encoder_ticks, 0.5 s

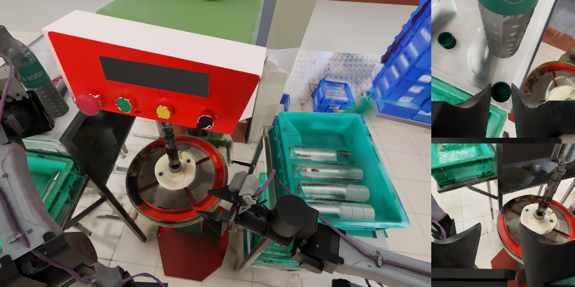R joints 67 71 56 14 1 0, 172 83 319, 41 91 -1, 91 -41 0, 55. L joints 39 92 114 -50 17 6, 362 539 382, 84 30 -45, 36 -93 5, 29. Camera -48 70 805, 64 -1 -77, 2 -100 3
2809,2855,2683,2209,2061,2050,55,2487,3096,3346,1475,2236,2111,29

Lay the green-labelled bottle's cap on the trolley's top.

2809,2855,2683,2208,2061,2050,56,2479,3101,3296,1544,2209,2126,0
